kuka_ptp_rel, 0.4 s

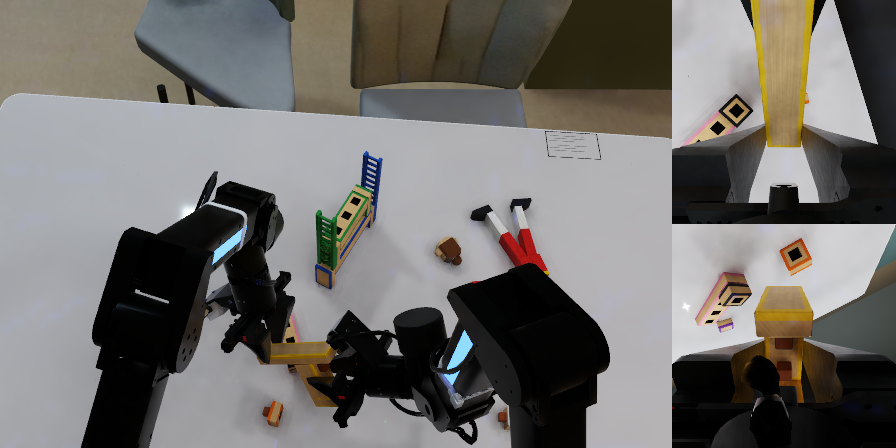R joints 21 124 32 46 -42 -13, 283 -5 118, 22 83 -51, -79 46 40, 31. L joints -20 146 106 -74 21 -79, 323 66 115, -50 -16 -85, -80 47 38, 31. Camera 6 -11 1023, 50 -2 -86, -4 -100 1

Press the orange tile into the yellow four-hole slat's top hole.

R: PTP_REL {A1 0.04, A2 0.00, A3 0.01, A4 -0.24, A5 0.11, A6 0.08}
R: GRIP(46.8)
L: PTP_REL {A1 -0.10, A2 -0.01, A3 0.24, A4 -0.23, A5 0.25, A6 -0.10}
L: GRIP(0.1)
